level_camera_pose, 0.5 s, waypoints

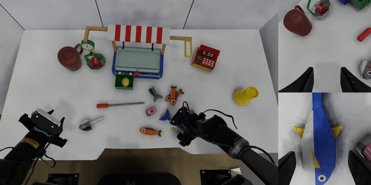R 190 737 84, -11 99 10, 62 -1 78, 71. L -273 586 106, 9 70 71, 76 41 -51, 35. Camera 757, 0 95 31, 100 0 0
R548684271489599510562499578071 L432647277509570571576541449035

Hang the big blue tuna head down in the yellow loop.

R548686270489599508562501578070 L432647277509570571576541449034
